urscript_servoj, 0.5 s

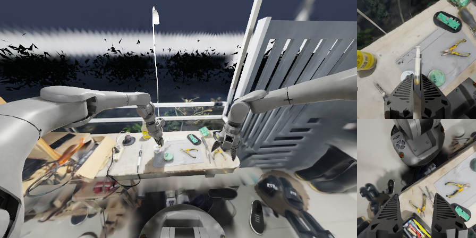R joints 72 -52 -144 -106 3 15 57, 458 -249 133, 0 0 -100, 50 86 0, 118. L joints -41 35 107 -71 -104 65 5, 589 170 82, 13 -12 -98, -53 -85 3, 22. Base. Camera 45 27 666, 84 1 -54, 1 -100 0
servoj([1.2485, -0.8990, -2.5141, -1.8501, 0.0511, 0.2682, 0.9943]) # right
rq_move(5) # right
servoj([-0.7193, 0.6077, 1.8697, -1.2364, -1.8078, 1.1258, 0.0887]) # left
rq_move(209) # left
set_base([0.000, 0.000, 0.0000])

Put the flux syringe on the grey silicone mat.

rq_move(0) # right
servoj([-0.6895, 0.2695, 2.0065, -0.9448, -1.3819, 0.9801, -0.4535]) # left
rq_move(219) # left
set_base([0.000, 0.000, -0.0003])
